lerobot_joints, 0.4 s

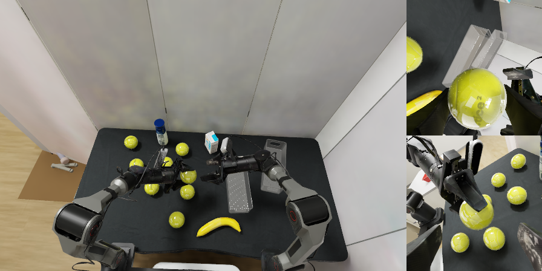R joints 17 102 -64 76 63 -88, 304 -16 223, -2 92 -40, 88 -18 -45, 93. L joints -19 90 -43 -87 41 8, 295 56 184, 29 -80 -53, 52 -34 78, 64. Camera -91 0 1060, 55 0 -83, 4 -100 2
{"right_j1.pos": 16.7, "right_j2.pos": 101.5, "right_j3.pos": -64.0, "right_j4.pos": 76.2, "right_j5.pos": 63.4, "right_j6.pos": -87.8, "right_grip.pos": 93, "left_j1.pos": -18.8, "left_j2.pos": 89.6, "left_j3.pos": -42.9, "left_j4.pos": -86.9, "left_j5.pos": 40.9, "left_j6.pos": 8.0, "left_grip.pos": 64}

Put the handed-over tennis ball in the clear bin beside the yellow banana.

{"right_j1.pos": 16.8, "right_j2.pos": 101.7, "right_j3.pos": -64.1, "right_j4.pos": 76.3, "right_j5.pos": 63.4, "right_j6.pos": -88.0, "right_grip.pos": 92, "left_j1.pos": -19.3, "left_j2.pos": 89.8, "left_j3.pos": -43.9, "left_j4.pos": -89.0, "left_j5.pos": 42.3, "left_j6.pos": 9.7, "left_grip.pos": 49}
